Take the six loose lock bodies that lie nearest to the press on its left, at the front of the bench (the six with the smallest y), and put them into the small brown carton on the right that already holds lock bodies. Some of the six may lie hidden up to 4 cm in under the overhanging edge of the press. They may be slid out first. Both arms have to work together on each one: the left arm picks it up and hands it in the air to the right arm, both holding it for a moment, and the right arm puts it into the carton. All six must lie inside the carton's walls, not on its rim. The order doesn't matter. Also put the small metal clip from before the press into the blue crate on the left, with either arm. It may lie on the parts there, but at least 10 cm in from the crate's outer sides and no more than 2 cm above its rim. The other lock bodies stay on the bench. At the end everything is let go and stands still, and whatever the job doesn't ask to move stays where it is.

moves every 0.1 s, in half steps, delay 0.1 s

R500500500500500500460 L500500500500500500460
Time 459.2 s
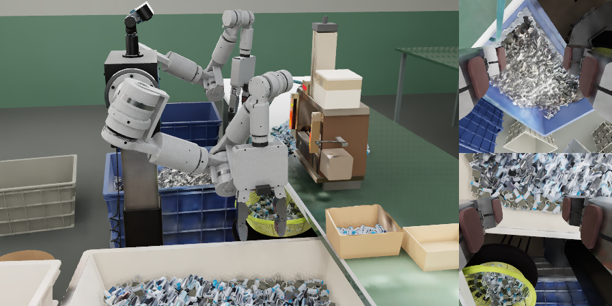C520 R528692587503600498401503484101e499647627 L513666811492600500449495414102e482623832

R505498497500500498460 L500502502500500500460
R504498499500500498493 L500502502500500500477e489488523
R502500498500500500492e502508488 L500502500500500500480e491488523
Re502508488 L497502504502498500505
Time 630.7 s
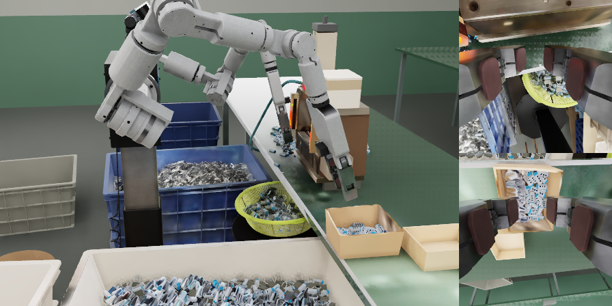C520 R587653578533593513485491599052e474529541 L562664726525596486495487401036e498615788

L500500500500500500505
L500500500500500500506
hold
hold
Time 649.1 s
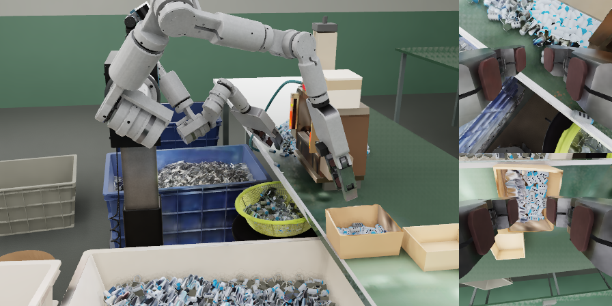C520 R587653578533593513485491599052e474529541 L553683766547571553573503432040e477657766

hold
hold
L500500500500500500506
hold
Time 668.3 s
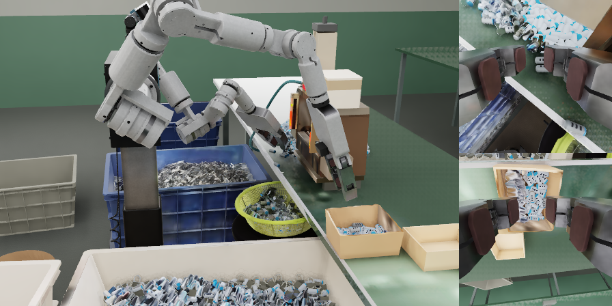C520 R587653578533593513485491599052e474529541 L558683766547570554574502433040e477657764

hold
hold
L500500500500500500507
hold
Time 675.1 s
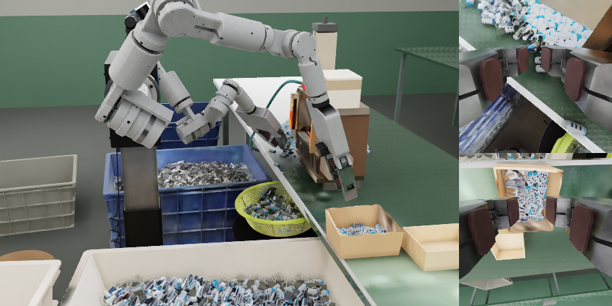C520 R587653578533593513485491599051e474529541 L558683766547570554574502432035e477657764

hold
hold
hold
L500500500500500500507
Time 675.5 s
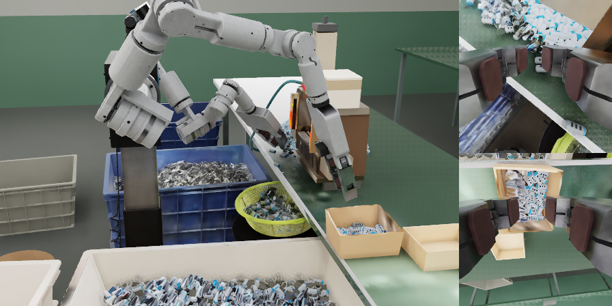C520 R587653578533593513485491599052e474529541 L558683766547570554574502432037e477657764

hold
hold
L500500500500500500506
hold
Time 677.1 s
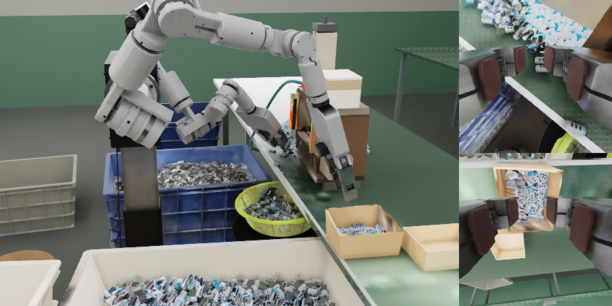C520 R587653578533593513485491599053e474529541 L558683766547570554574502432040e477657764

hold
hold
L500500500500500500507
hold
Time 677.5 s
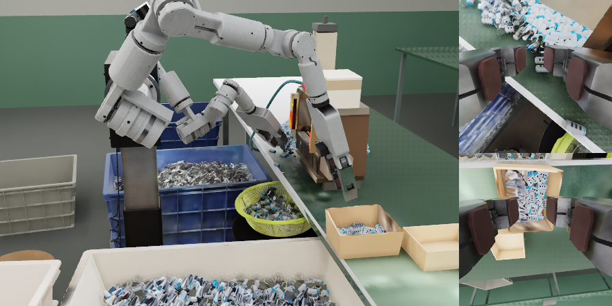C520 R587653578533593513485491599051e474529541 L558683766547570554574502432040e477657764

hold
hold
L500500500500500500505
hold
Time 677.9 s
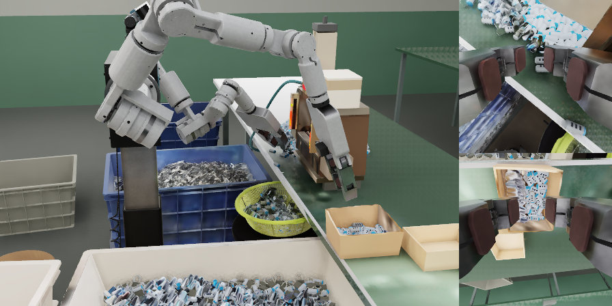C520 R587653578533593513485491599051e474529541 L558683766547570554574502432039e477657764

hold
L500500500500500500508
hold
hold
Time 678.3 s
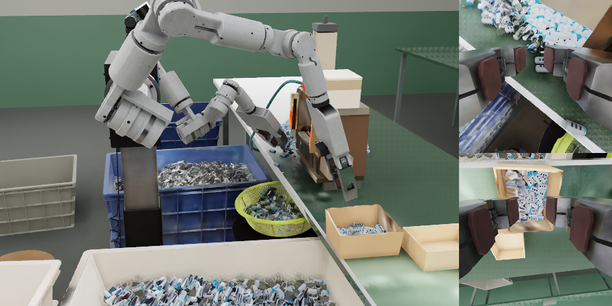C520 R587653578533593513485491599052e474529541 L558683766547570554574502432038e477657764

hold
L500500500500500500508
hold
hold
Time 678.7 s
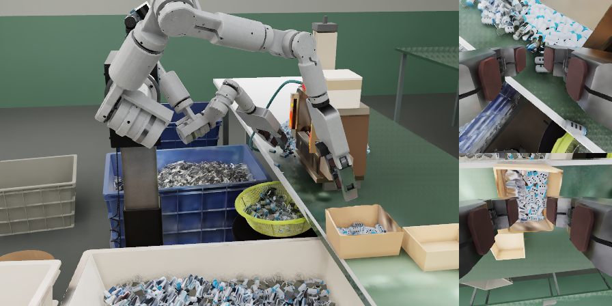C520 R587653578533593513485491599052e474529541 L558683766547570554574502432037e477657764

hold
L500500500500500500508
hold
hold
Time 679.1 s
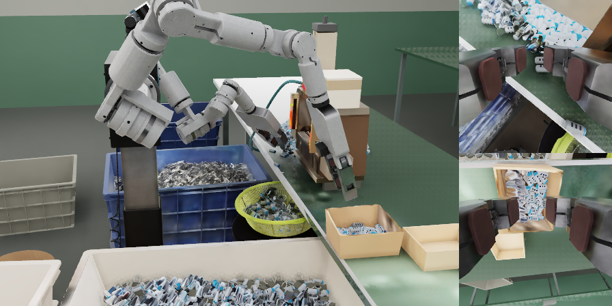C520 R587653578533593513485491599051e474529541 L558683766547570554574502432035e477657764

L500500500500500500506
hold
hold
hold
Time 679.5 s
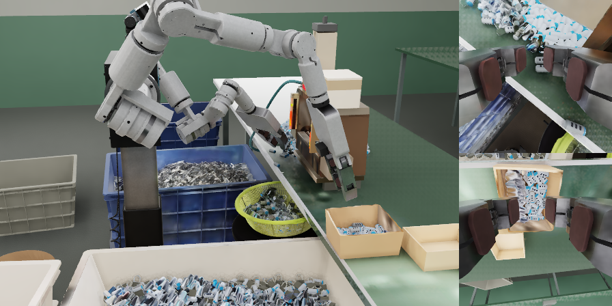C520 R587653578533593513485491599052e474529541 L558683766547570554574502432035e477657764

L500500500500500500505
L500500500500500500505
hold
hold
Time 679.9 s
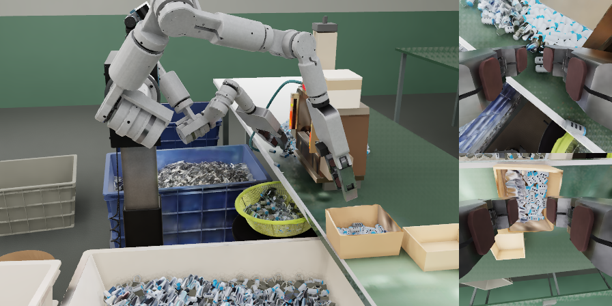C520 R587653578533593513485491599052e474529541 L558683766547570554574502432034e477657764

L500500500500500500507
hold
hold
hold
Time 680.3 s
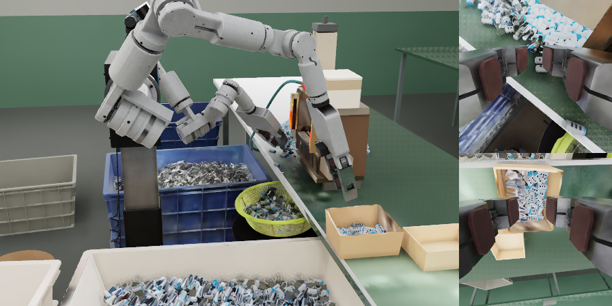C520 R587653578533593513485491599051e474529541 L558683766547570554574502432033e477657764

L500500500500500500508
hold
hold
hold
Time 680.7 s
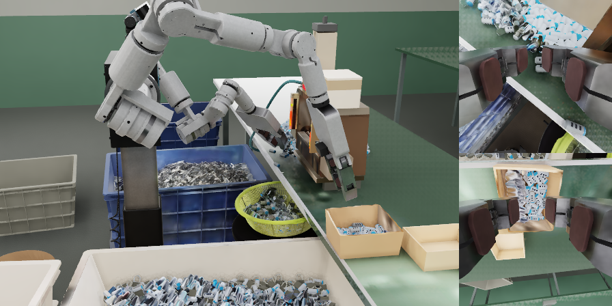C520 R587653578533593513485491599051e474529541 L558683766547570554574502432033e477657764

L500500500500500500507
hold
hold
hold
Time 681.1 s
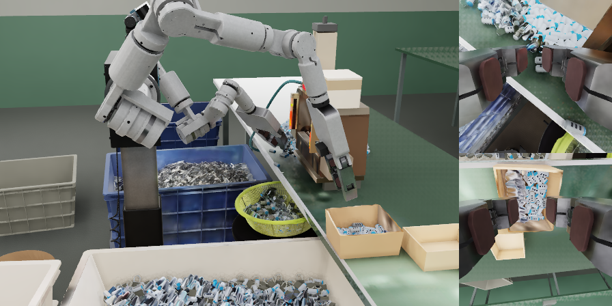C520 R587653578533593513485491599052e474529541 L558683766547570554574502432033e477657764

L500500500500500500508
hold
hold
hold
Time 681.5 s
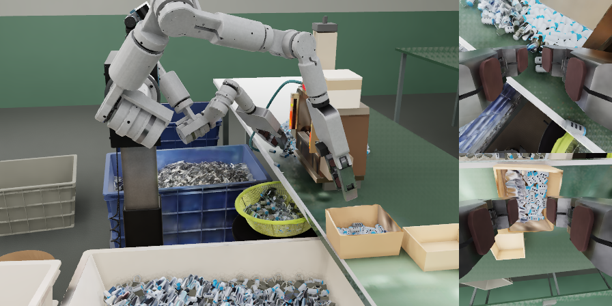C520 R587653578533593513485491599052e474529541 L558683766547570554574502432033e477657764

L500500500500500500507
hold
hold
L499502504498498502506e505496505
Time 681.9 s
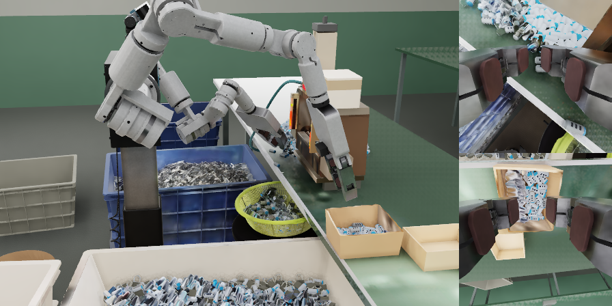C520 R587653578533593513485491599051e474529541 L558683766547570554574502432034e477656764

L496508512495492503500e516484514
L493510521493484503500e528472526
L487508534491476505500e537460536
L480504542491472507507e541452540
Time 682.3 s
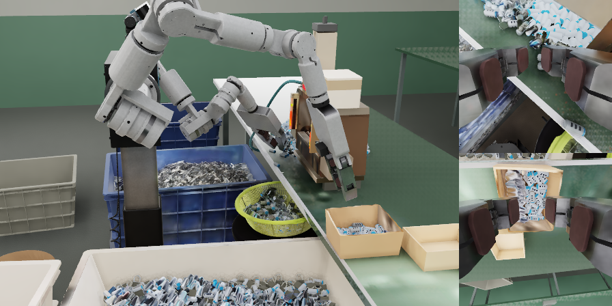C520 R587653578533593513485491599052e474529541 L556685768541574553579501438036e481652767

L477494549493470505500e540446542
L473490545493472505500e533450539
L476486539495476503500e526458532
L488488525498486502508e515474520
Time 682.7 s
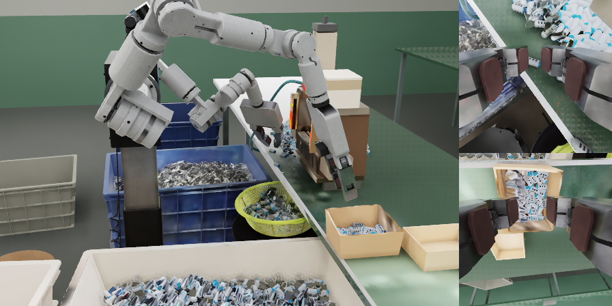C520 R587653578533593513485491599053e474529541 L550685777526579556590502456035e488642775

L496494512e505490509
hold
hold
L500500500500500500508
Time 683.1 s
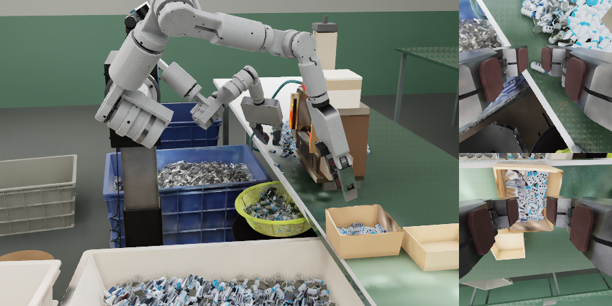C520 R587653578533593513485491599052e474529541 L549684779523579557592502460036e490639777

hold
hold
hold
L500500500500500500506
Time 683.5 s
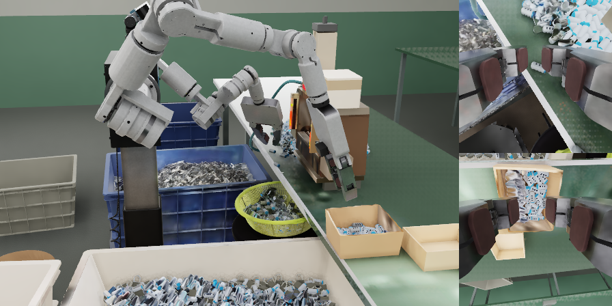C520 R587653578533593513485491599051e474529541 L549684779523579557592502460037e490639777

hold
hold
hold
L500500500500500500508
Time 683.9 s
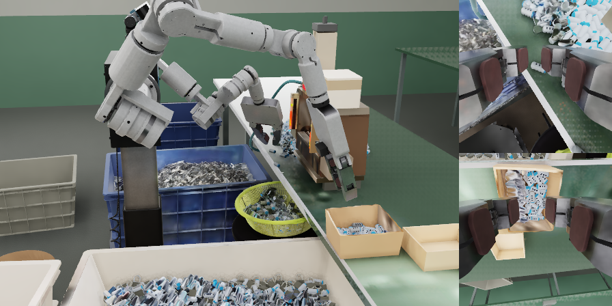C520 R587653578533593513485491599052e474529541 L549684779523579557592502460036e490639777

hold
hold
L500500500500500500505
L500500500500500500505
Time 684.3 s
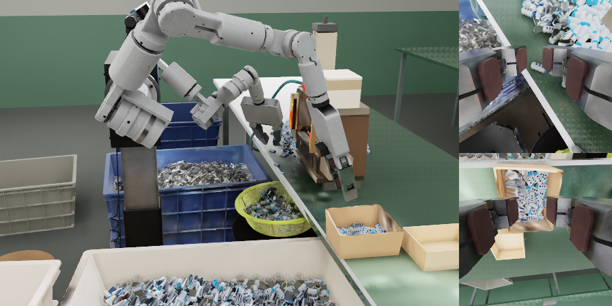C520 R587653578533593513485491599052e474529541 L549684779523579557592502460038e490639777

hold
hold
L500500500500500500508
hold
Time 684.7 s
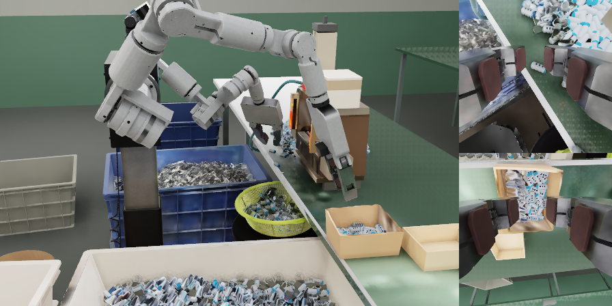C520 R587653578533593513485491599051e474529541 L549684779523579557592502460040e490639777

hold
hold
L500500498500500500506
hold
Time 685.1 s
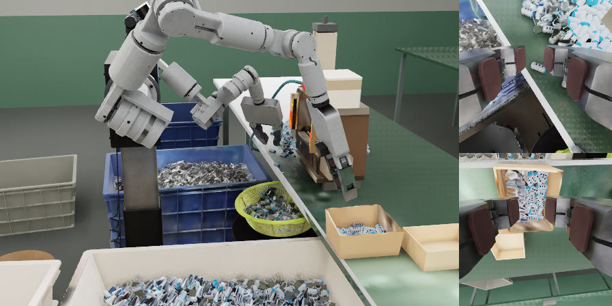C520 R587653578533593513485491599051e474529541 L549684779523579557592502460040e490639777

hold
L500500500500500500505
L500500500500500500505
hold
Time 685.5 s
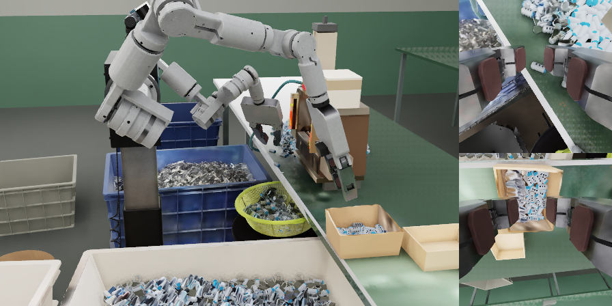C520 R587653578533593513485491599052e474529541 L549684779523579557592502460040e490639777

hold
L500500500500500500505
L500500500500500500506
hold
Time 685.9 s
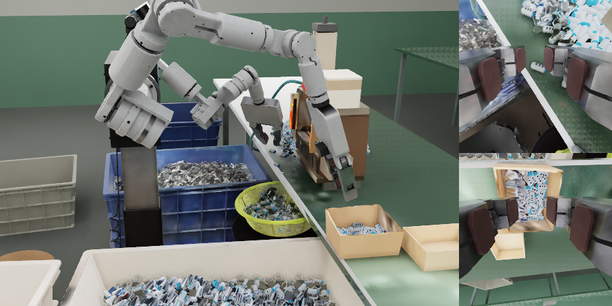C520 R587653578533593513485491599052e474529541 L549684779523579557592502460038e490639777

hold
L500500500500500500507
hold
hold
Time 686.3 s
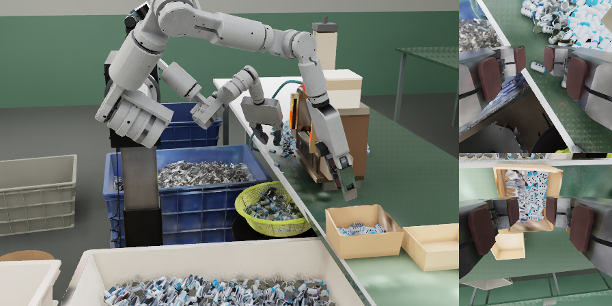C520 R587653578533593513485491599051e474529541 L549684779523579557592502460038e490639777

hold
L500500500500500500507
hold
hold
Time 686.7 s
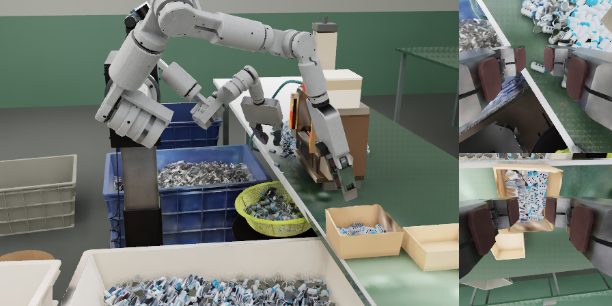C520 R587653578533593513485491599052e474529541 L549684779523579557592502460038e490639777

hold
L500500500500500500509
hold
hold
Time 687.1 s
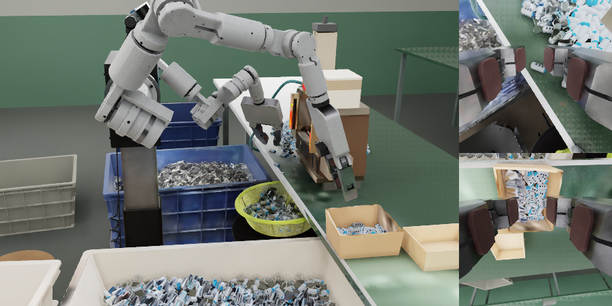C520 R587653578533593513485491599052e474529541 L549684779523579557592502460037e490639777

hold
L500500500500500500508
hold
hold
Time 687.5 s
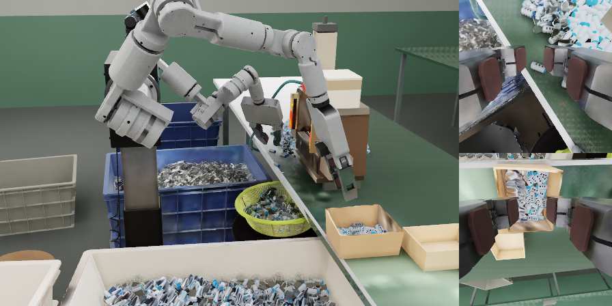C520 R587653578533593513485491599051e474529541 L549684779523579557592502460035e490639777

L500500500500500500506
hold
hold
hold
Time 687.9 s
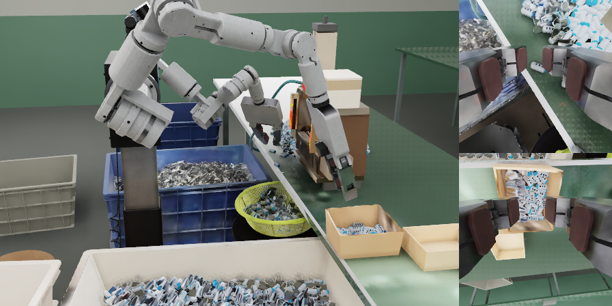C520 R587653578533593513485491599051e474529541 L549684779523579557592502460034e490639777

L500500500500500500508
hold
hold
hold
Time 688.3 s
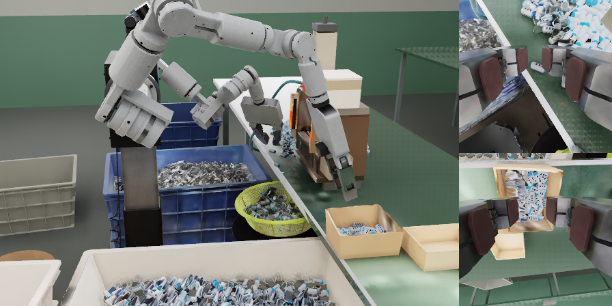C520 R587653578533593513485491599053e474529541 L549684779523579557592502460033e490639777

L500500500500500500508
hold
L501504506491490495500e500502514
L504506515474472484505e500502540
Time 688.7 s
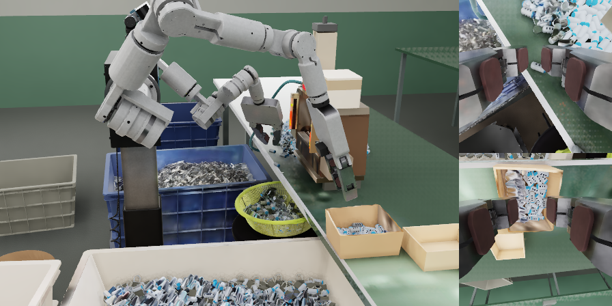C520 R587653578533593513485491599052e474529541 L549684779522580556592501462035e490640778

L505504519470470482500e501502549
L504500513485486490500e500502526
L501500504
L500500500500500500507
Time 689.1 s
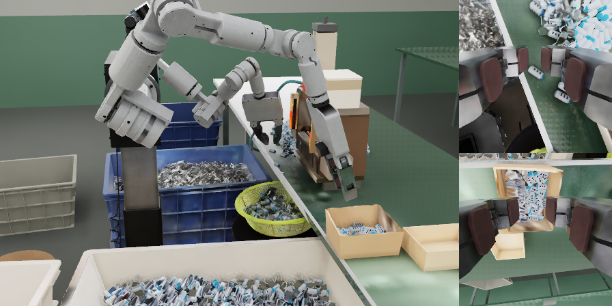C520 R587653578533593513485491599051e474529541 L550685783522585548597488478035e490640785

hold
hold
hold
L500500500500500500509
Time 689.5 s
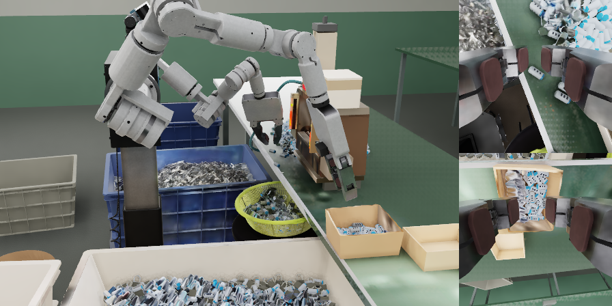C520 R587653578533593513485491599052e474529541 L550685783522585548597488478035e490640785

hold
hold
hold
L500500500502500500505
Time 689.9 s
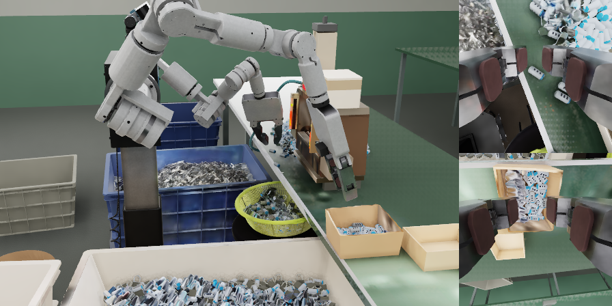C520 R587653578533593513485491599052e474529541 L550685783522585548597488478038e490640785

hold
hold
hold
L500500500500500500505
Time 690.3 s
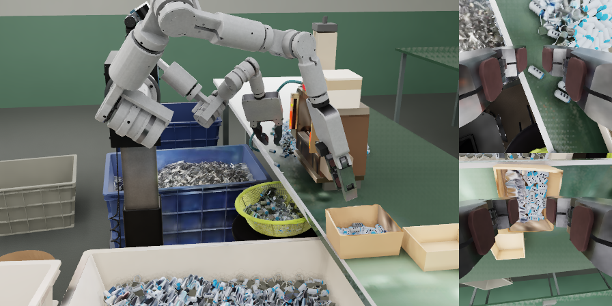C520 R587653578533593513485491599051e474529541 L550685783522585548597488478038e490640785

hold
hold
hold
L500500500500500500507
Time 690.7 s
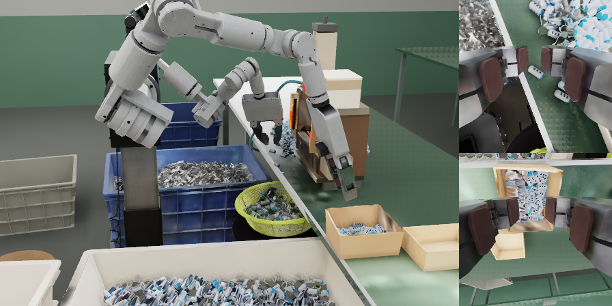C520 R587653578533593513485491599051e474529541 L550685783522585548597488478036e490640785

hold
hold
hold
L500500500500500500508
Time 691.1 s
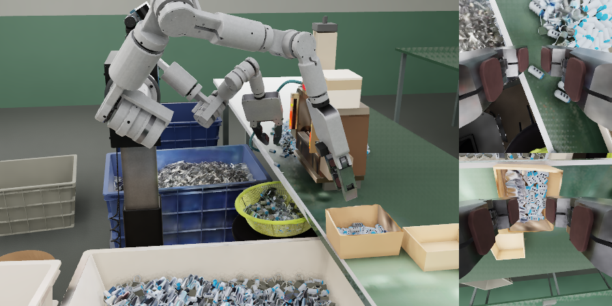C520 R587653578533593513485491599052e474529541 L550685783522585548597488478035e490640785

hold
hold
hold
L500500500500500500506
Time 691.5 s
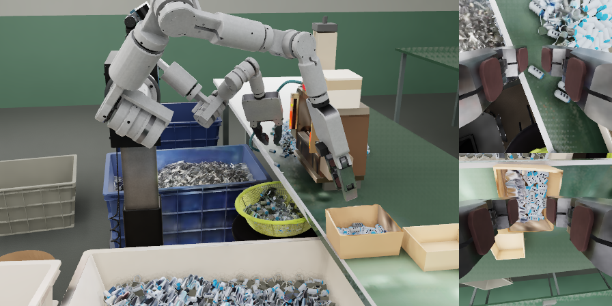C520 R587653578533593513485491599052e474529541 L550685783522585548597488478037e490640785

hold
hold
hold
L500500500500500500506
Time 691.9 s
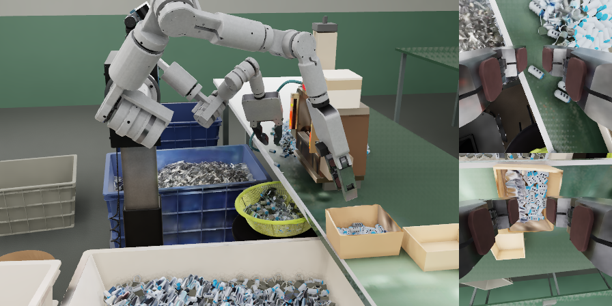C520 R587653578533593513485491599051e474529541 L550685783522585548597488478038e490640785

hold
hold
L500500500500500500506
hold
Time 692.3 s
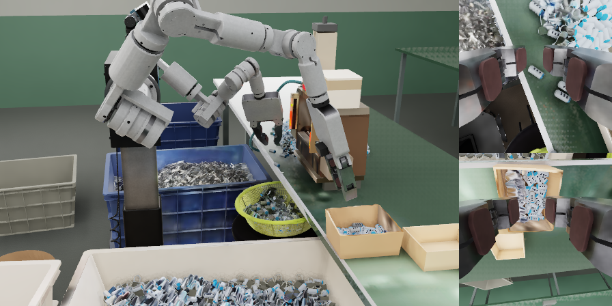C520 R587653578533593513485491599051e474529541 L550685783522585548597488478039e490640785

hold
hold
L500500500500500500505
L500500500500500500505
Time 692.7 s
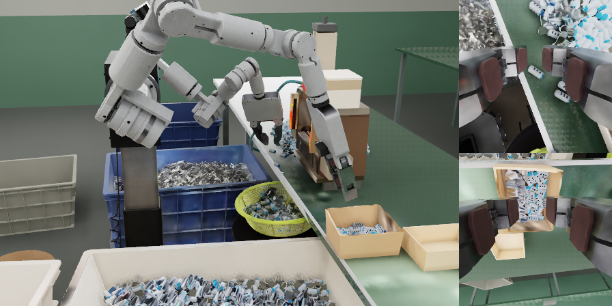C520 R587653578533593513485491599052e474529541 L550685783522585548597488478038e490640785

hold
hold
hold
L500500500500500500507
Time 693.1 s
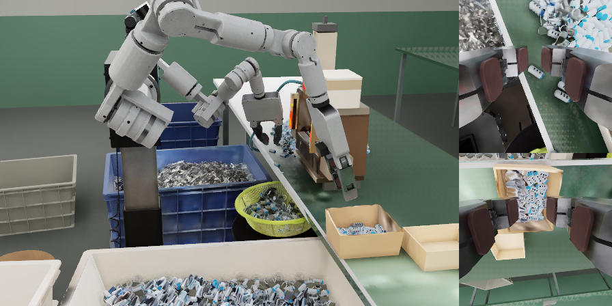C520 R587653578533593513485491599052e474529541 L550685783522585548597488478036e490640785

hold
hold
hold
L500500500500500500507
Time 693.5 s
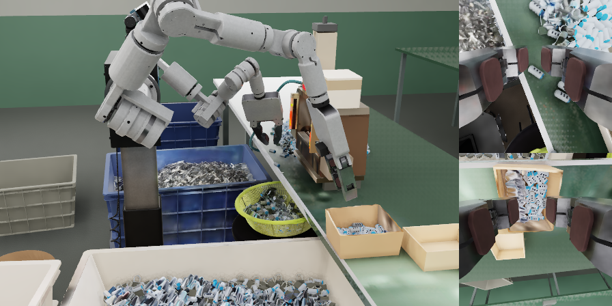C520 R587653578533593513485491599051e474529541 L550685783522585548597488478035e490640785

hold
hold
hold
L500500500500500500508
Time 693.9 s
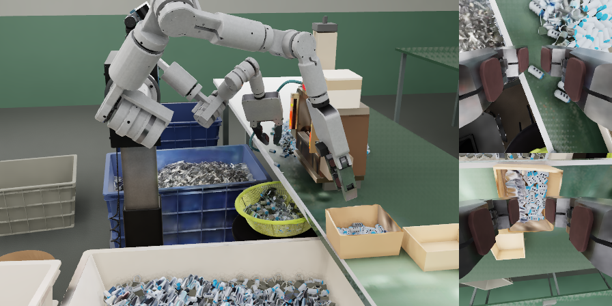C520 R587653578533593513485491599051e474529541 L550685783522585548597488478035e490640785

hold
hold
L500500500500500500505
L500500500500500500506
